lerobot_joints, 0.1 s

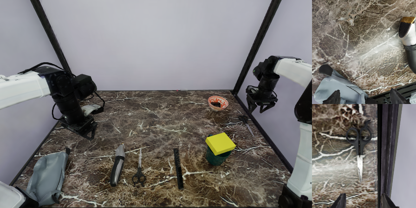R joints -7 124 114 -81 7 -6, 406 -491 112, -3 -12 -99, -7 -99 12, 44. L joints -26 89 79 -80 0 0, 240 281 151, -1 1 -100, -45 -89 0, 63. Camera -88 1 581, 76 0 -65, 0 -100 -1
{"right_j1.pos": -6.6, "right_j2.pos": 123.5, "right_j3.pos": 114.3, "right_j4.pos": -81.0, "right_j5.pos": 7.0, "right_j6.pos": -6.4, "right_grip.pos": 48, "left_j1.pos": -26.4, "left_j2.pos": 89.4, "left_j3.pos": 79.0, "left_j4.pos": -80.1, "left_j5.pos": -0.4, "left_j6.pos": 0.0, "left_grip.pos": 70}

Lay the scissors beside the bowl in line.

{"right_j1.pos": -7.5, "right_j2.pos": 125.5, "right_j3.pos": 106.8, "right_j4.pos": -71.0, "right_j5.pos": 4.4, "right_j6.pos": -7.4, "right_grip.pos": 47, "left_j1.pos": -26.4, "left_j2.pos": 89.4, "left_j3.pos": 79.0, "left_j4.pos": -80.1, "left_j5.pos": -0.4, "left_j6.pos": 0.0, "left_grip.pos": 71}
